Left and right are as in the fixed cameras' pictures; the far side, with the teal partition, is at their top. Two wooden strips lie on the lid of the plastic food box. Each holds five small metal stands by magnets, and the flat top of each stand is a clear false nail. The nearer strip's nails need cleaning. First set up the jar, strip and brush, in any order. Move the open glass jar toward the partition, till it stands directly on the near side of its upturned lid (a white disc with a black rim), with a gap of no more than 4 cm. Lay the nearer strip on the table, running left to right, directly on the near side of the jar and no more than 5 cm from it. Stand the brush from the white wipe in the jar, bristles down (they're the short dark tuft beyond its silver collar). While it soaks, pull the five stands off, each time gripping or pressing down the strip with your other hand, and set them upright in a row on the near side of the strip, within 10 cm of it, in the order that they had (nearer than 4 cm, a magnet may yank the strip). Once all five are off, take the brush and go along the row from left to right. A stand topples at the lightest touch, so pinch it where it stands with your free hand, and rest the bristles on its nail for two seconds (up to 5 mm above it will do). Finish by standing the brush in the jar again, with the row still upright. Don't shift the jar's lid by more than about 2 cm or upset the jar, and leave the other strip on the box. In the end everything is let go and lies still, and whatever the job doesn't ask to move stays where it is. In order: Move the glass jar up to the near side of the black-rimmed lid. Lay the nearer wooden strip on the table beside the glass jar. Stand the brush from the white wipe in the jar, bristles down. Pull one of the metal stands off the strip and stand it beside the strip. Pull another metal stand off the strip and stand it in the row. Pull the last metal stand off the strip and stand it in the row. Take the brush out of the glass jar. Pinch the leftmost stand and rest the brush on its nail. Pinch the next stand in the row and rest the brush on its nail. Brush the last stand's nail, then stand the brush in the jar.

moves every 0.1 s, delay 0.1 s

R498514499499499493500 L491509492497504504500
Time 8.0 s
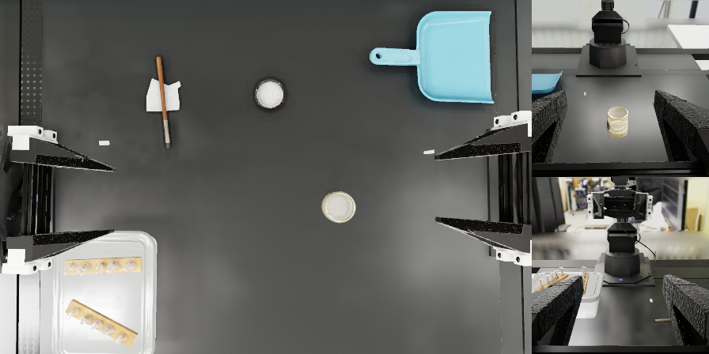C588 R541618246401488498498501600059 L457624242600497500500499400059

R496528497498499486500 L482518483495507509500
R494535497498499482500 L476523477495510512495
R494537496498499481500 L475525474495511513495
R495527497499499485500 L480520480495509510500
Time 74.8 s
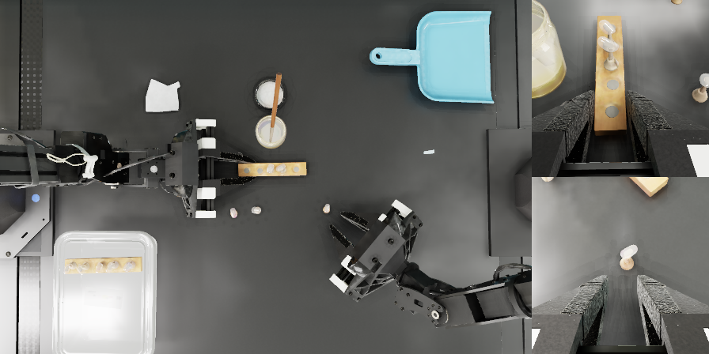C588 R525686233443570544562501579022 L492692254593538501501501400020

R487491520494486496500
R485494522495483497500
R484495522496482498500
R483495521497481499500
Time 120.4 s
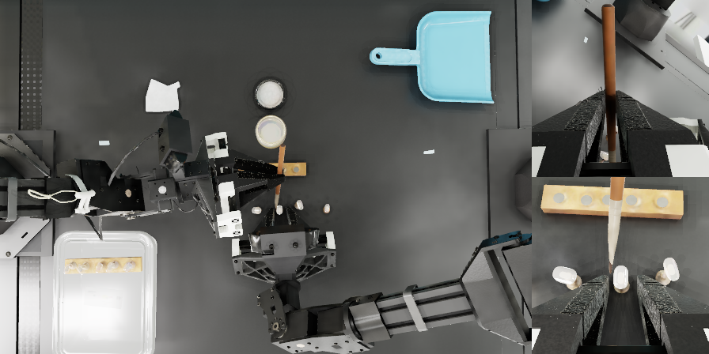C588 R503693238494569572600500508022 L504668251598511517520444420004

R500501503
R500501503
R500501503
R500501503
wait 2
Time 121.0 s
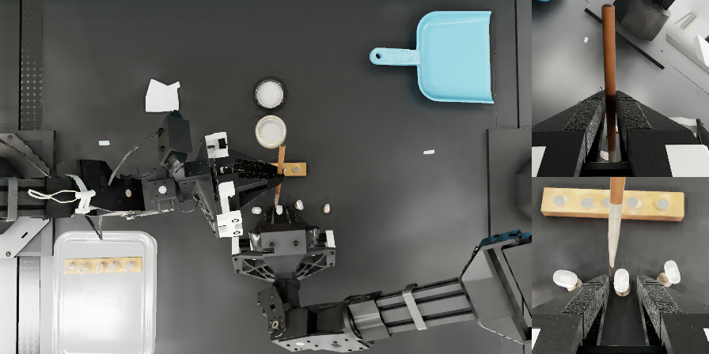C588 R503692239494569573600501507022 L504668251598511517520444420004

hold
hold
hold
R501500500501500500486 L503502501
R501501500501500500486 L506503501
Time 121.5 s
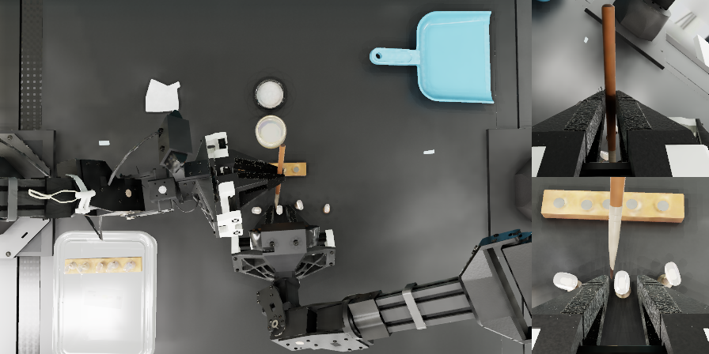C588 R503692239494568573600501507015 L504668251598511517520444420004

R500501500500500500493 L506501501
L504503501
L502505501
L501504501
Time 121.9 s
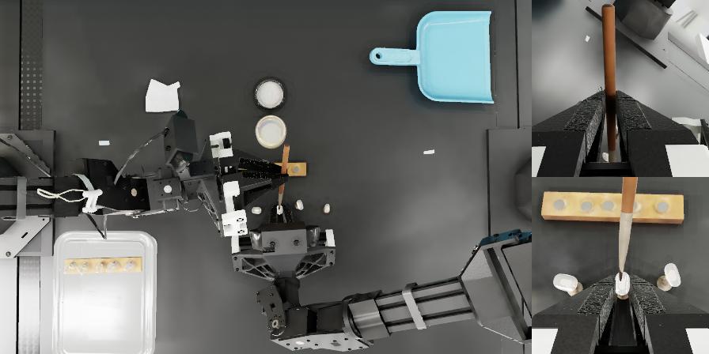C588 R503692239494568573600502506008 L505670251598512517520445419004

L501502500
L501503500
hold
hold
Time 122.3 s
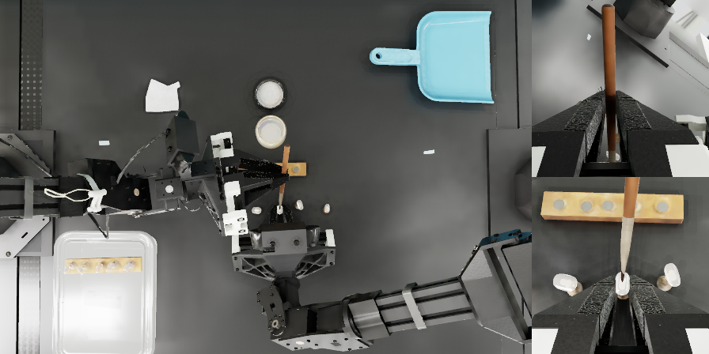C588 R503692239494568573600502506008 L505671251598511517520444419004

hold
hold
hold
hold
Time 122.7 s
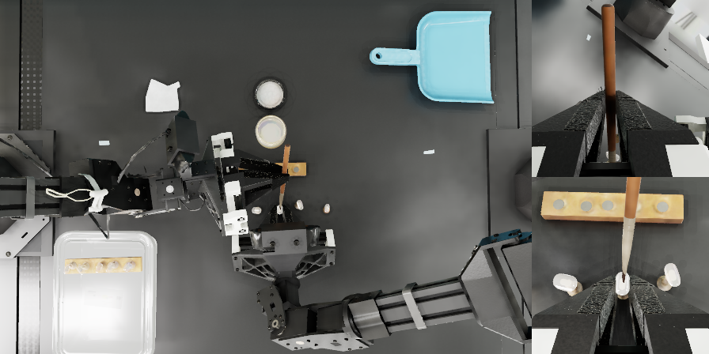C588 R503692239494568573600502506008 L506671251598511517520444419004

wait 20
L500496500
L500494500
L500490500
L500488500
R500500500500500500515 L500488500
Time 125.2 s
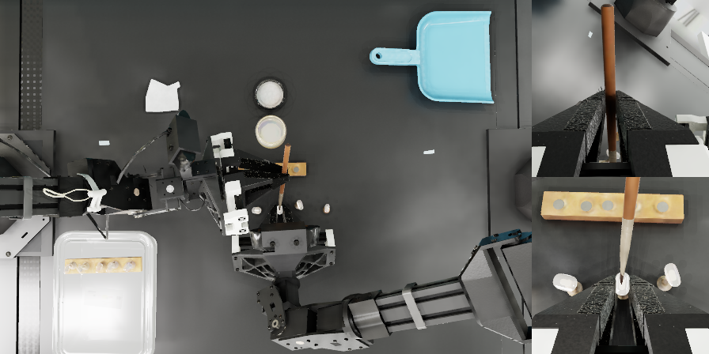C588 R503692239494568573600502506008 L505671251598513517521444420004

R500500500500500500515 L501488500
R500499500500500500509 L501490500500500497497
L500490500500500497497
L500490500500500497497
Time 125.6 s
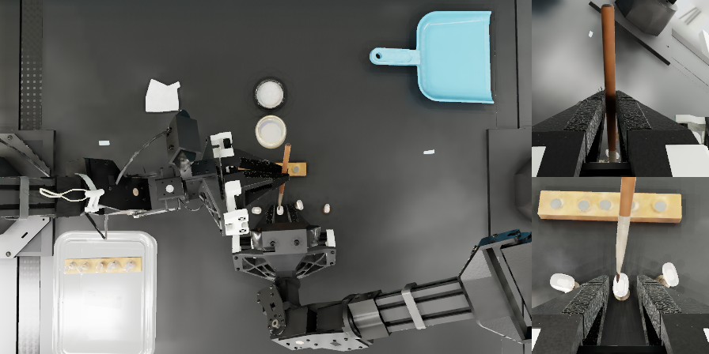C588 R503693239495568573600501506022 L505671251598513517521444420004

L501490500500500497497
R500497490 L505492501
R500494479 L509495502
R506494478500495501500 L512496503
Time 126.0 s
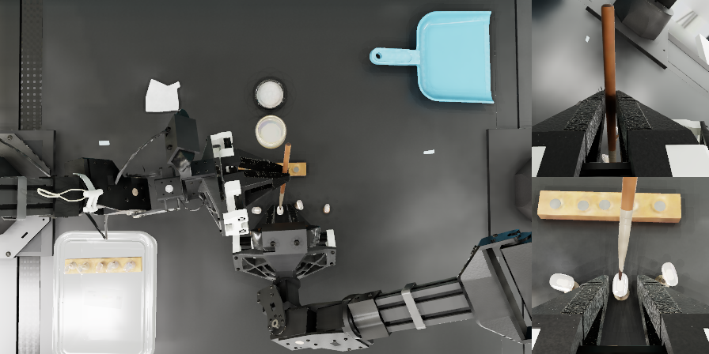C588 R504693238496568573600500505022 L506668251598511516520444420004

R512494479500489501500 L513499504
R519494490500484502500 L514502503
R521494497499483502500 L513503502
R517493499499486502500 L510504502
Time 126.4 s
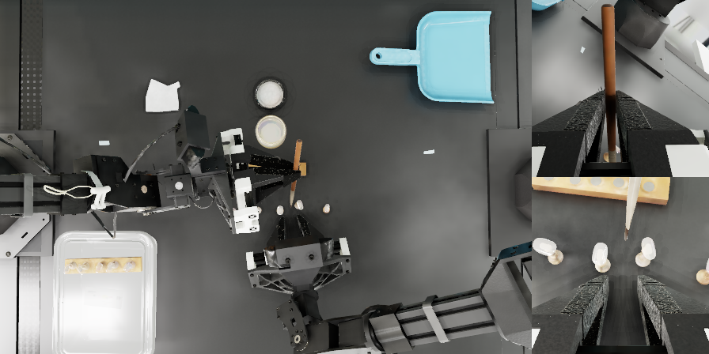C588 R508693234487568572598500518022 L510667252598510517519444420004

R509494505500492502500 L506504501
R503495508500496502500 L503504501
R500494510500497502500 L502503501
R499494509 L502503501
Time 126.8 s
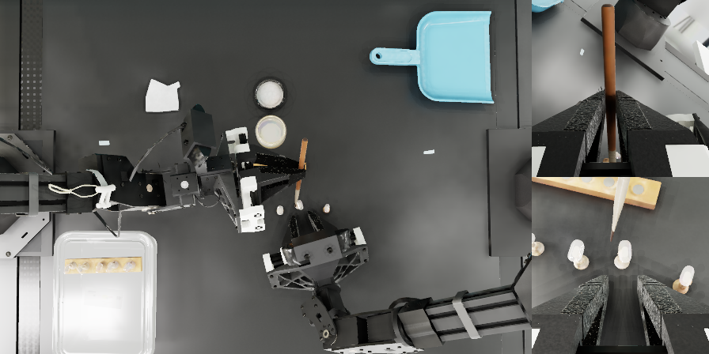C588 R512693236478568570596501529022 L511667252598510517519444420004

R498495510 L502503501
R497495509 L502503500
R497496510 L501502500
R498495508
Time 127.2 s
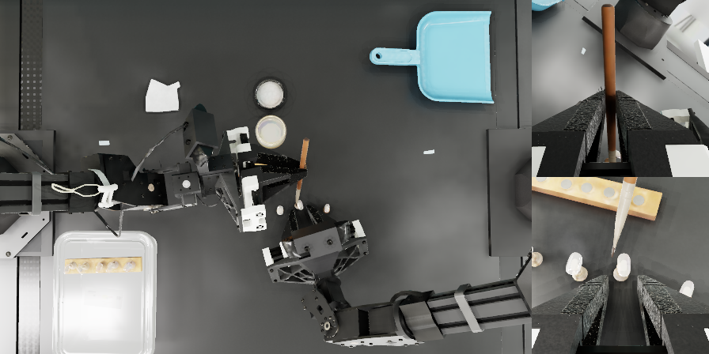C588 R511693239478568570596501529022 L512668253598511517520444420004

R498497506
R499499506
R499499504
R500499504
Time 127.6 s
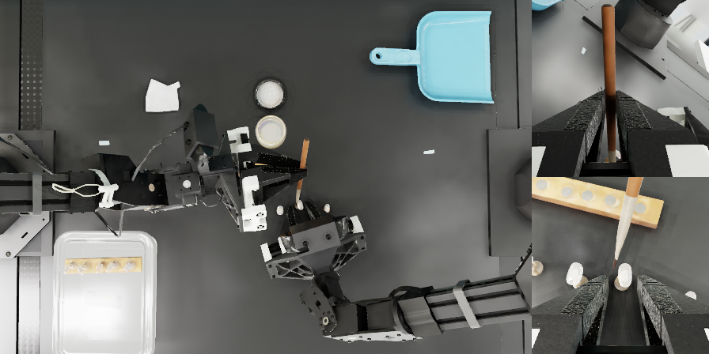C588 R510693240477568570596502530022 L512668253598511517520444420004

R500499503
R500499503
R500499503
R500499503
R501499503
R501499502
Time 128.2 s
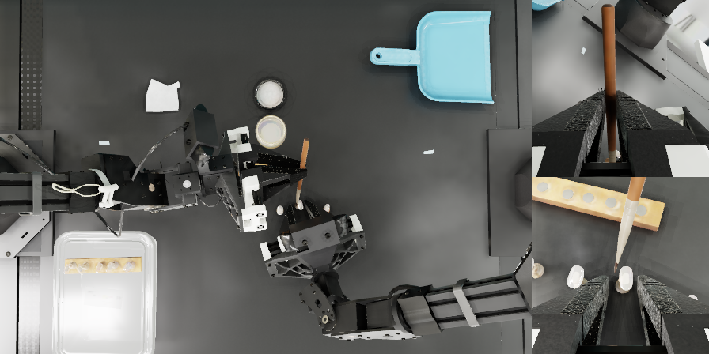C588 R510693240477568570595502530022 L512668253598511517520444420004

R501499502
R501499502500501500485 L503502501
R501499502500501500485 L505504501
R501499501500501500494 L505503501
L503504501
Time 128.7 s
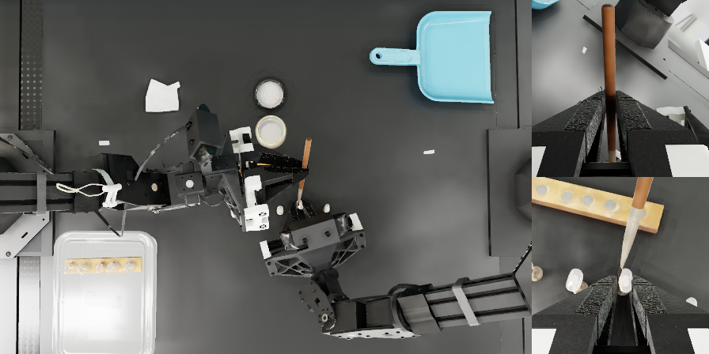C588 R510693241477568570596502529010 L513669253598511517520444420004

L501506500
L500505500
L500503499
L500503499
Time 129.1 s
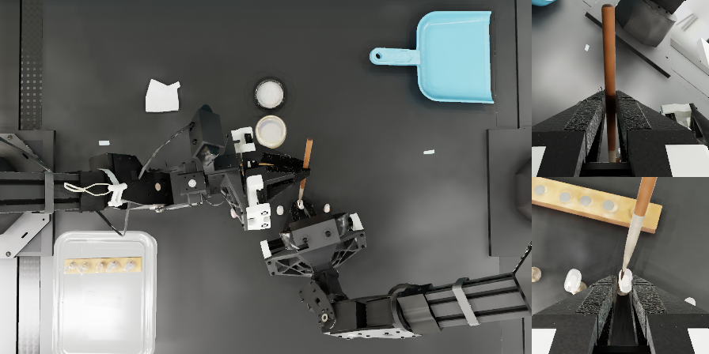C588 R510693241478568570596502529010 L513671253598511517520444420004

L500502499
hold
hold
hold
